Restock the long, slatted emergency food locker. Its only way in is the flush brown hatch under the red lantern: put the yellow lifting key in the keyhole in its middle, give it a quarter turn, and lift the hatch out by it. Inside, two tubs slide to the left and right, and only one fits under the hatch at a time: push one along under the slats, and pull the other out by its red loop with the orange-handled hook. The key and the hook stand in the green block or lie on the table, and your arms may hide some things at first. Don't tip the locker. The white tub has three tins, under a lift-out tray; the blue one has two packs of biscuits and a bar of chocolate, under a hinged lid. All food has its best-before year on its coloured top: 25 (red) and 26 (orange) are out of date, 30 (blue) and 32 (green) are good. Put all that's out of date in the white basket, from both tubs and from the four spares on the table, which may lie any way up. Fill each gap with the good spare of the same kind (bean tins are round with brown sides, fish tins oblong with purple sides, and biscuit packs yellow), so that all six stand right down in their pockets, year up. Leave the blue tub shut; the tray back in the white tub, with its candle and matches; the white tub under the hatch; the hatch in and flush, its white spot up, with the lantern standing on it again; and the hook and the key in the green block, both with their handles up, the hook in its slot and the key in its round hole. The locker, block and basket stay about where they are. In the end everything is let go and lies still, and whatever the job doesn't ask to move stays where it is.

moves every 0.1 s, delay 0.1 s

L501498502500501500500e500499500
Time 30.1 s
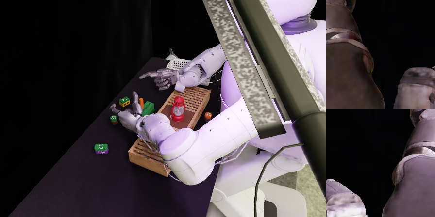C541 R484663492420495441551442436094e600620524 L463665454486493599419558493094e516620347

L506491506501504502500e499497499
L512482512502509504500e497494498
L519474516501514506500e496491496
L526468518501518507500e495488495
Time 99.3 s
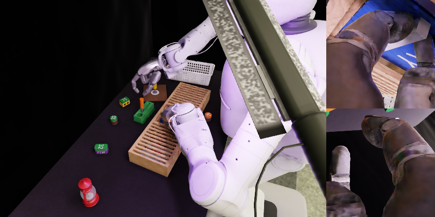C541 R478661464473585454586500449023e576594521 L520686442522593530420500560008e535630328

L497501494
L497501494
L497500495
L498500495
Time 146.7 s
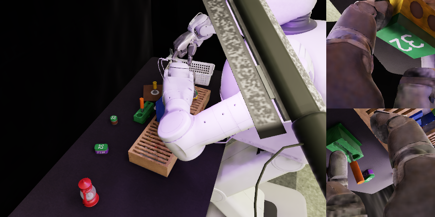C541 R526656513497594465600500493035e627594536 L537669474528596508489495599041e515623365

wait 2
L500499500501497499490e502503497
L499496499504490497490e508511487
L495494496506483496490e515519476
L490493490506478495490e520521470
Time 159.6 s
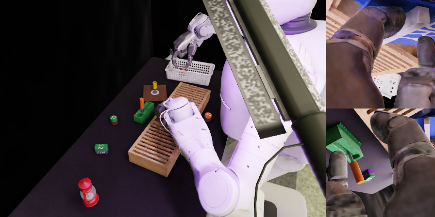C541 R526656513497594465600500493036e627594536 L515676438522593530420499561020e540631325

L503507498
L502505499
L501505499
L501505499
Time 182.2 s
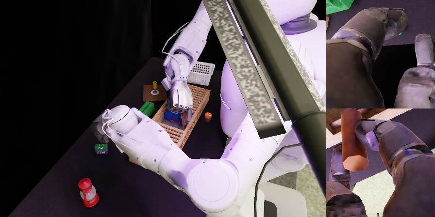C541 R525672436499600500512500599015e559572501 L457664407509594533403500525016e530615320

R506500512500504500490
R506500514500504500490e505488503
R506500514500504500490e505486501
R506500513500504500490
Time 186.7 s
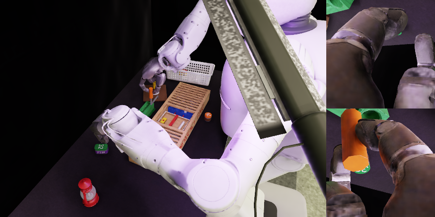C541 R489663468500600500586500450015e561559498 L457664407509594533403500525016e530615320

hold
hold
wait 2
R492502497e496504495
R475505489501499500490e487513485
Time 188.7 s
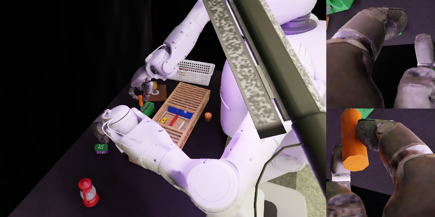C541 R477669462501600501587500451015e554569490 L457664407509594533403500525016e530615320

hold
R500500501
R501500502
R502500503
R502500504
R501500504
R501501503
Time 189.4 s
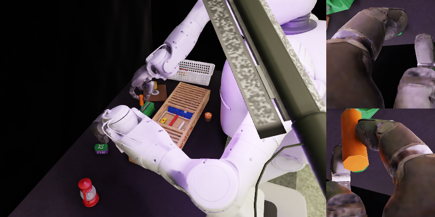C541 R478669463501600501587500451015e554569491 L457664407509594533403500525016e530615320

R501501503e500496497
R501502503e500496496
R501502502
R501502501
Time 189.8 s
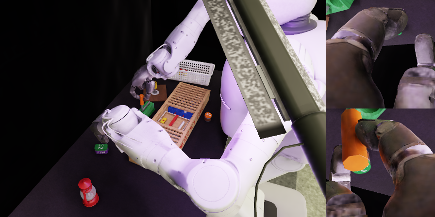C541 R478670465501600501587500451015e554568490 L457664407509594533403500525016e530615320

R500503500
R500504500
R500504499
R500503499
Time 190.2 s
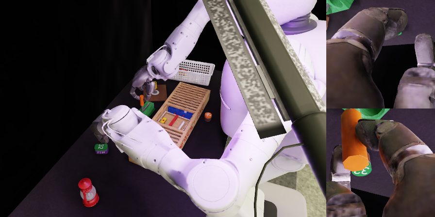C541 R478671464501600501587500451015e554569490 L457664407509594533403500525016e530615320

hold
R500502501
R500503500
R500504500
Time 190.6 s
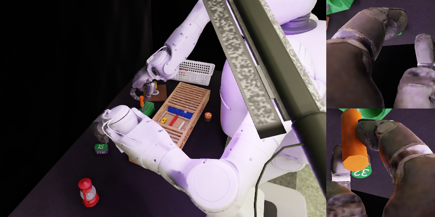C541 R478672464501600501587500451015e554570490 L457664407509594533403500525016e530615320

R500504500
R500504500
R500503500
R500503500
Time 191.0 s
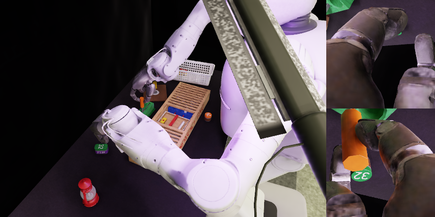C541 R478674464501600501587500451015e553571490 L457664407509594533403500525016e530615320

R500504500
R500504500
R500503500
R500500500
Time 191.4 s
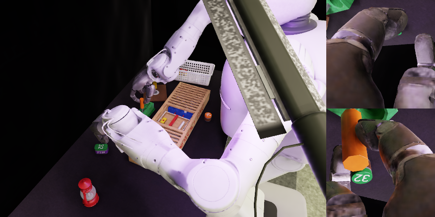C541 R478675464500600501587500451015e553572489 L457664407509594533403500525016e530615320

R500500500
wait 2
R501500500500500500514
R501500500500500500514
R500501500500500500511
hold
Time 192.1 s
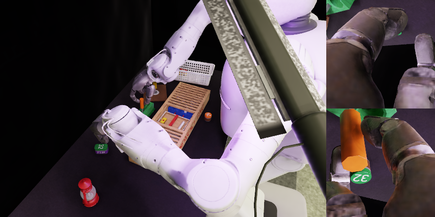C541 R478675464500600501587500451023e553572489 L457664407509594533403500525016e530615320

hold
hold
hold
R500487500
R500474500
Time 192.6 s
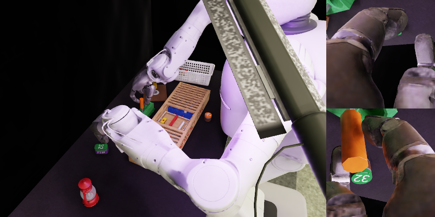C541 R478673464501600501587500451023e554570490 L457664407509594533403500525016e530615320

R499473501500501500519
R500477501500501500519
R500488501500500500510
R499497501
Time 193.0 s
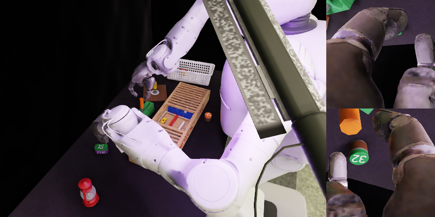C541 R478664464500600501587500451040e556565491 L457664407509594533403500525016e530615320

hold
hold
hold
L500499500
L500498500
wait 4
L513507512499503500500e500503502
L550523542498512500500e499511508
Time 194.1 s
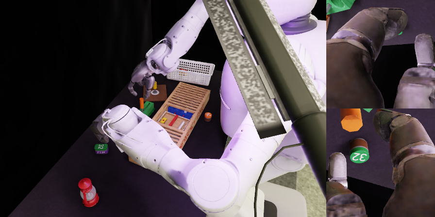C541 R478664464501600501587500451040e556564491 L459664409510594533404501526016e530617321

L593533572499521500500e499519515
L620529580501525499500e499522520
L617515567503523499500e500520519
L581504541504515499500e500514513
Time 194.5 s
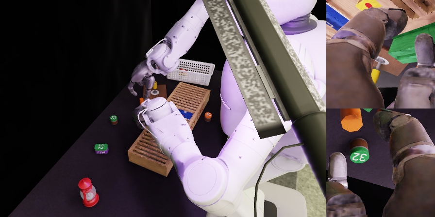C541 R478664464501600501587500451040e556564491 L504676439520594528417501556016e530623326

L532500515502506499500e500505505
L505500503
hold
hold
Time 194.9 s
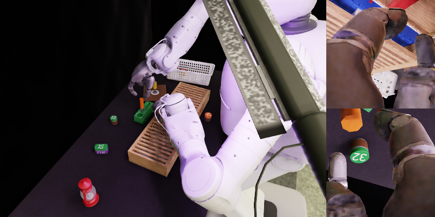C541 R478664464501600501587500451040e556564491 L512676442522593529420500560016e530626329

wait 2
L502509502e502504502
L506526507e504511508
L509529508e504512510
L506515505e502506505
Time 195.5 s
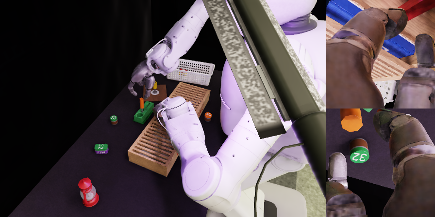C541 R478664464501600501587500451040e556564491 L514684444522593528420501560016e531628331

L501503502
hold
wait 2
L500501500
L500503500
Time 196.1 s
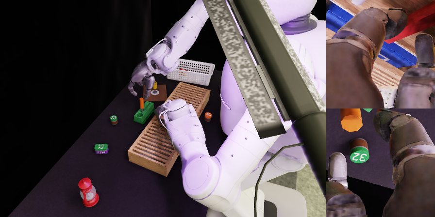C541 R478664464501600501587500451040e556564491 L514684445522593529420501560016e531629332

L500504500
L500504499
L500504499
L500504500
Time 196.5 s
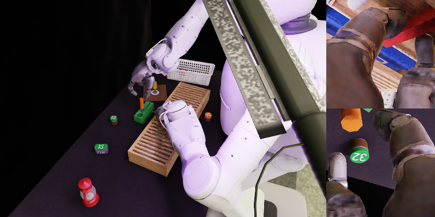C541 R478664464501600501587500451040e556564491 L514686445522593529420500560016e531629332

L500502500
hold
L500500500
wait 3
L500500500500500500494
L500500500500500500494
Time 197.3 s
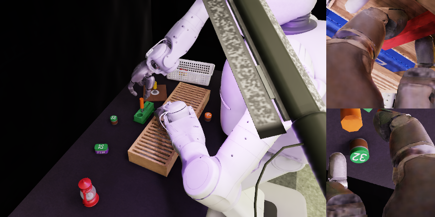C541 R478664464501600501587500451040e556564491 L514686445522593529420500560016e531629332

hold
hold
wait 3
L500501500
L500501500500500500489
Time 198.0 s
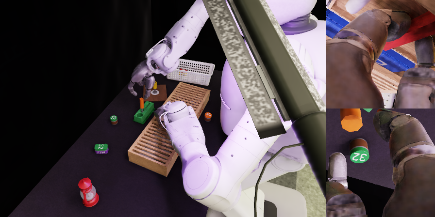C541 R478664464501600501587500451040e556564491 L514686445522593529420501560012e531629332

L500500500500500500489
L500500500500500500495
L500500500500500500495
L500500500500500500495
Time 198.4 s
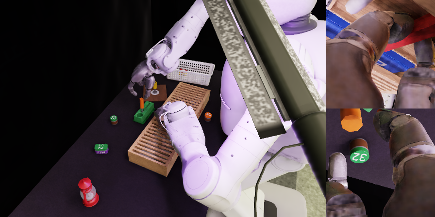C541 R478664464501600501587500451040e556564491 L514686445522593529420501560008e531630333

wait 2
L503500505
L505500510
L506500512
L505500511
L503500506
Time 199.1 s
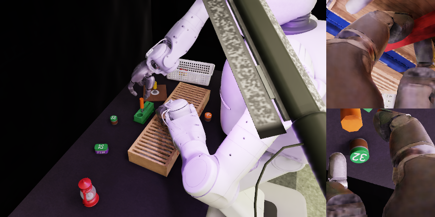C541 R478664464501600501587500451040e556564491 L516687449522593529420500560008e531631335

L501495502
L500491500
L500486500e503501498
L500483500e503502498
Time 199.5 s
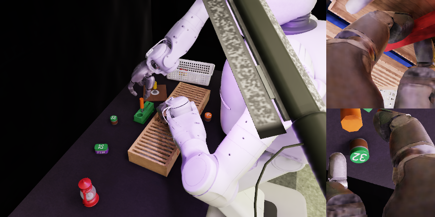C541 R478664464501600501587500451040e556564491 L516683449522593529420501561008e531631335

L500482500
L500482500
L499489500
L499497500
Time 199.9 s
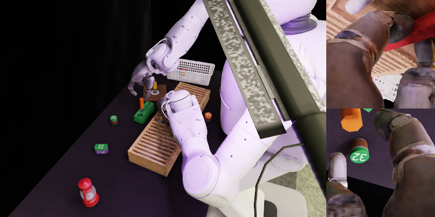C541 R478664464501600501587500451040e556564491 L517677450522593529420500561008e531631334

hold
hold
L490499489500499499495e501495491
L471495465500498498495e503482473
L458490448501497498495e505472461
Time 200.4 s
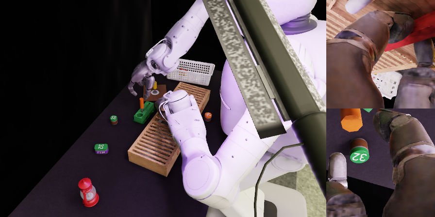C541 R478664464501600501587500451040e556564491 L511676443524593529420502560008e532628330

L466489456e505475469
L485494480e502488487
L498498497
hold
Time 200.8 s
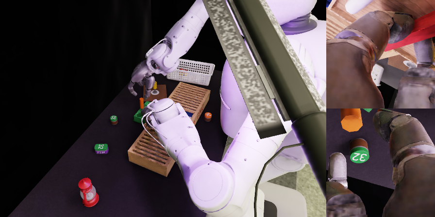C541 R478664464501600501587500451040e556564491 L502673432523592530418502558008e533620320

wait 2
L496504485500499499495e505494491
L486510453e516479471
L481512429500500501495e522465461
L486507440499501503495e517467470
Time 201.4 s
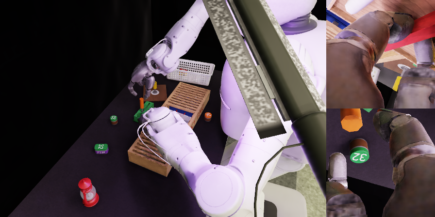C541 R478664464501600501587500451040e556564491 L498675416524592531418502558008e537616315

L495503473e506483488
L499501494
hold
hold
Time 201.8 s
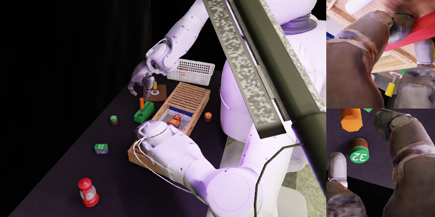C541 R478664464501600501587500451040e556564491 L496676409522593530419501558008e540610309

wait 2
L500504500e500502501
L500512500500499500495e501507503
L501514501e501508503
L501507501e500504502
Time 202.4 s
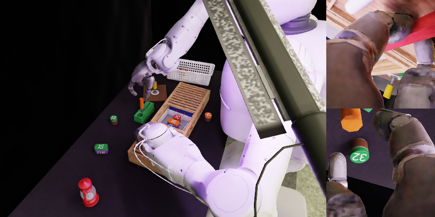C541 R478664464501600501587500451040e556564491 L496680409522593530418501558008e540611309

hold
hold
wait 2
L500500500500500500514
L500500500500500500513
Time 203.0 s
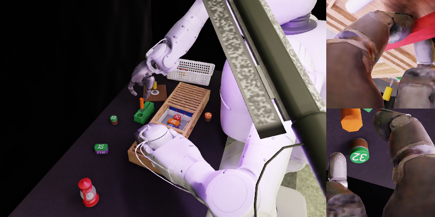C541 R478664464501600501587500451040e556564491 L496680409522593530418501557008e540611310

L500499500500500500508
L501498499
L500491499
L499484500
